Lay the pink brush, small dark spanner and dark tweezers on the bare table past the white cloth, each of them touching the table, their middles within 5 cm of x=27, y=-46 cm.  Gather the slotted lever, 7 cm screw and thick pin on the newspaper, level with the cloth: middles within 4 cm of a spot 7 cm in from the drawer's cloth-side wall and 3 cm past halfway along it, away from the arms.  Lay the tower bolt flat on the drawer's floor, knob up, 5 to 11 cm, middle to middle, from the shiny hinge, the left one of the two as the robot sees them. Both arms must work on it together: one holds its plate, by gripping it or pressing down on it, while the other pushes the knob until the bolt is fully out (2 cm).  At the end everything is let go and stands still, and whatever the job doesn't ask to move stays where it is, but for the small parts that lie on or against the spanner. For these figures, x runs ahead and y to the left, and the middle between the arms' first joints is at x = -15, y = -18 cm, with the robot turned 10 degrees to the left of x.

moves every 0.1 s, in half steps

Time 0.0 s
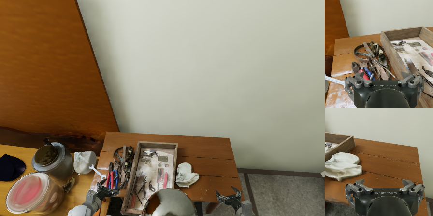C547 R594774334485558580598498521102e580735189 L427776342527558577595499468102e413725195

R483496521496502500460 L506498508496514506460
R464494544492506500460 L511498517493526512460
R447484559492504498460 L509496522495526512460
R443482559492502498460e743384560 L507498518494522510460e409464550
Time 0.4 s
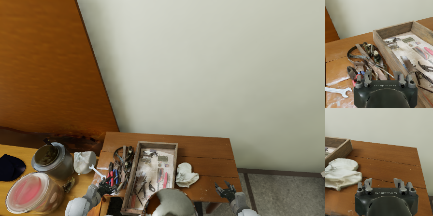C547 R591772341489560579599499515061e589736193 L429776344534563570589502454061e403724201

R438500549484500495470e749380602 L505498516494520510469e409454552
R426504542482502495483e705416644 L505502512493522512481
R422502540482502495495e656454668 L507502514494522510494
R422496538484500495500e606490669 L507498516496520510500
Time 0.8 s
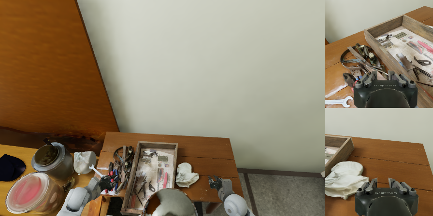C547 R578773351494570571600499510031e629721220 L432775348541569560579506439030e385716214

R424492530488500495500 L507498518496520510500e435452563
R423492520490502496500 L507498516494520510500e433440569
R419492516492502498500e503556636 L505500514494520510500
R418492506492502500500e480566621 L507500512494520510500
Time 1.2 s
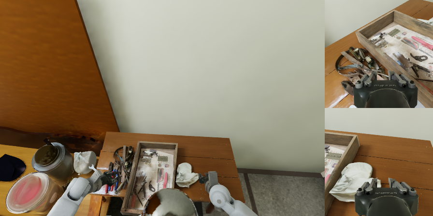C547 R564773354499577564600497506031e634730249 L434775351545574551568508428030e374707227

R418494498492504500500 L507500512494520510500
R416496494492504502500 L507498514496520510500e463454566
R414498490492502502500e530408696 L505498514496520510500e467450566
R426500488490504498500e546274777 L507500510496522510500
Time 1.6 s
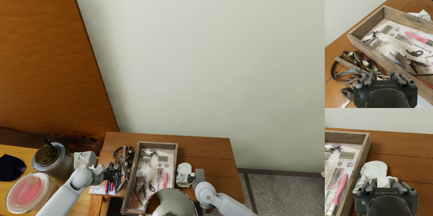C547 R548773352498580560600500504031e630737270 L436774353546578542558510419030e368700239

R445506485488508491500e503222799 L507500510496520510500
R453510482487512487500e446218790 L507500510494520510500
R457512484487514481500e395230767 L508500508494522510500
R466510490489516477500e363262725 L505500510496520510500
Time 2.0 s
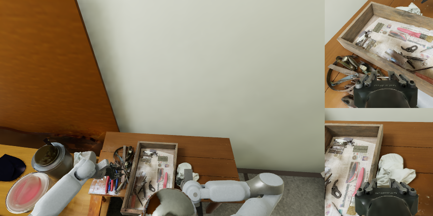C547 R531774347495585552600505502031e626708311 L439774354547583531543509410030e364695252

R466502500493514478500e350316667 L507500510496520510500
R450494508497506486500 L510500508496520510500
R432500497494504496500 L508498508496520510500
R428504490492506498500e397466549 L508498506496520510500
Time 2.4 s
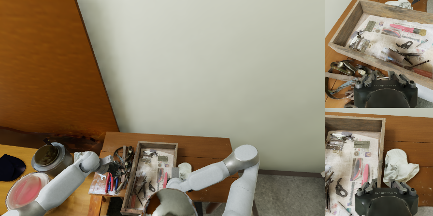C547 R522775345508589546600494495031e600684336 L441774355545587521529508405030e363690264

R426504490490506498500e400470541 L508498506496522510500
R426502494492506500500 L510498506496522508500
R444526497492506500500 L508498506496520508500
R464548494488506499500 L508498504496518510500
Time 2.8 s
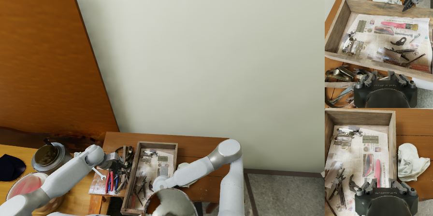C547 R508779342511592538599492490031e582683343 L443774355541591509511505401030e363685276

R478552493488506497500e468526508 L508498504496516508500
R484540497492506498500e472518507 L506498504498514506500
R492532500496504498500 L504500504498512506500
R498528498496504500500 L506500502498510504500
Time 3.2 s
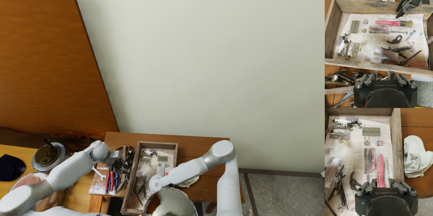C547 R506786342513594533599491488031e578687344 L445774356538593503501503400030e365682284

R500524498 L504500502498510504500
R500520500496502500500 L502500500498508504500
R500516500 L504500500498506504500
R500514502 L502500500498506502500
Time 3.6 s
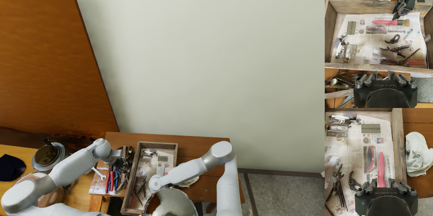C547 R505790342513594531599490487031e578689344 L446774356536593500496502400030e366680287

R500514500498502500500 L502500500500506502500
R500514498 L502502500500504504500
R500514498 L504502498498504502500
R500510498
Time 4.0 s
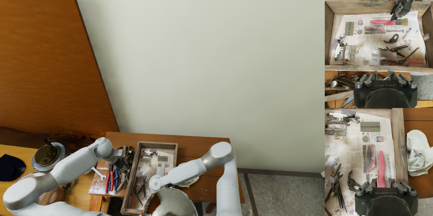C547 R506792342514594530599490486031e577691344 L446774356534594498493501400030e367679290

R500504500
hold
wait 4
R502516502498498500500
R504528506
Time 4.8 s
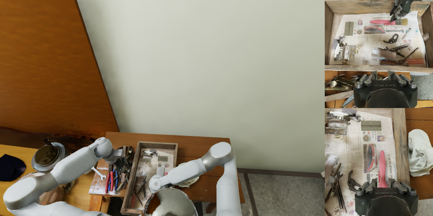C547 R505793342513595530599490487031e577692344 L446774356534594498493500400030e367679290

R508524504498498498500
R506518504
R502518504
R504518502500498500500
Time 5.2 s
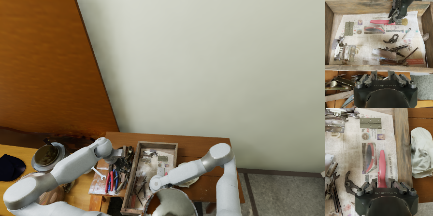C547 R506798343513595529599490488031e578694343 L446774356534594498493500400030e367679290

R502514500e504516496
R504512500e504516498
R502512498
R502510500
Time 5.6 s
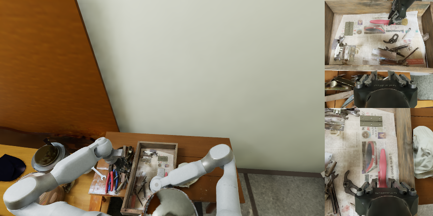C547 R506800343513595529599490489031e578696343 L446774356534594498493500400030e367679290

R502512500
R500510500
R502508500
R502508500
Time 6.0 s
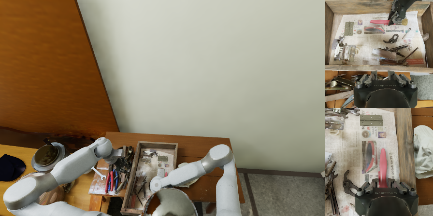C547 R506801343513595529599490489030e578697343 L446774356534594498493500400030e367679290

R502508500
R502506500
R502506500
R502508500
R502508500
R502506500
R502506500500500500471
R502504500500500500471
R508502498498502498482
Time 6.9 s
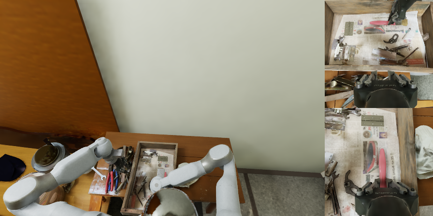C547 R505802343512595530599491489018e578697343 L446774356534594498493500400030e367679290

R508502498498502498483
R508502498500500498483
R508502498500500498483
R508502498
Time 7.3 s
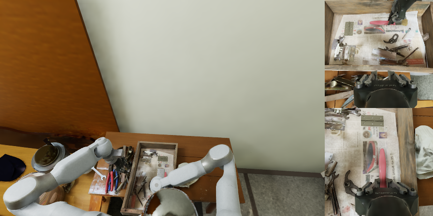C547 R505801343512595530599491489018e578697343 L446774356534594498493500400030e367679290

R506502498
R506502498
R506502498
R504502498
R504472498 L506504496502510502481
R504442498 L512508491504520504481
R494450504 L508506490502514502487
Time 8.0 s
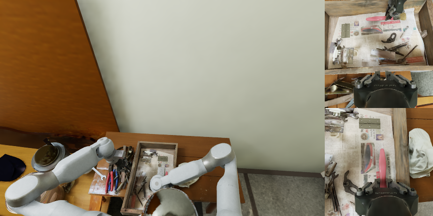C547 R507796343514595529599489488018e579693343 L448775355533594497485502401013e368678292

R494448504 L508506490500510502500
R498436500 L508508492502512502500
R492420506 L510508491502516502500
R494448502 L506506492502510502500
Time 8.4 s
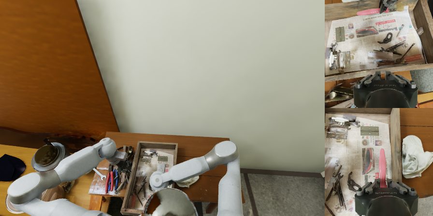C547 R507784343514595529599489488018e581687343 L449776353531595495477502403012e368678295

R512454507502490502490 L508506492502512502500
R532448506500482500490 L512510491502518504500
R524456507502488502490 L510508493502514502500
R534480508502482502490 L510506491502514502500
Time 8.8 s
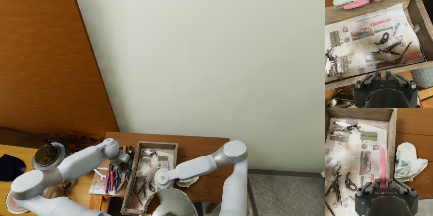C547 R512777344511595531599489498018e590681340 L451778352529595493467503406012e370677297

R556492509500470502490 L511510489504516504500
R550496506500478500490e568460467 L511508489502514502500
R550496504500478500490e564458461 L513508489502514502500
R560496509500470500490 L512508491504518502500
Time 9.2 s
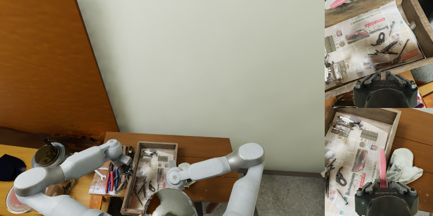C547 R523776346505595532598489518018e604675332 L453780350526596492457504410012e371676300

R554496507500480500490 L512506491502514502500
R552496507500478502490 L510508493502514502500
R560496509502470502490 L512510491504518502500
R556498505500480500490 L510508491502514502500
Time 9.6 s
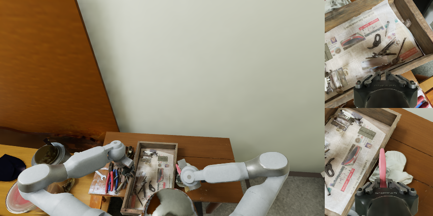C547 R533776348499595533593489534018e619673321 L455781349524597491448505415012e372675303

R552498503500480500490 L510506491502514502500
R560496511502472502490 L512508491504518502500
R552498507500480500490 L510508491502514502500
R552498505500480500490e542484430 L510508491502514502500
